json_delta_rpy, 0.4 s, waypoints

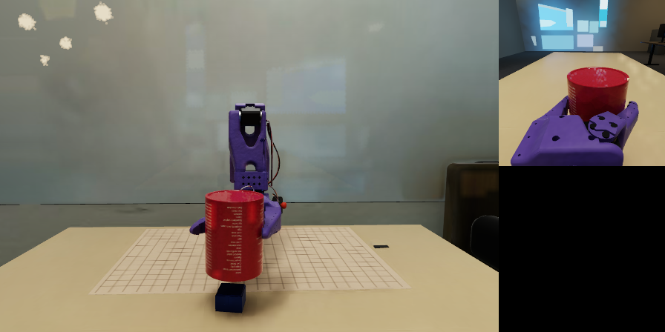R 276 24 92, 99 11 -1, 11 -99 0, 71. Camera 657 56 213, -99 -8 -12, -8 100 0

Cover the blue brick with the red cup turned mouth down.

{"arm": {"position": {"x": 2.8, "y": -5.2, "z": -8.5}, "grip": 0.26}}
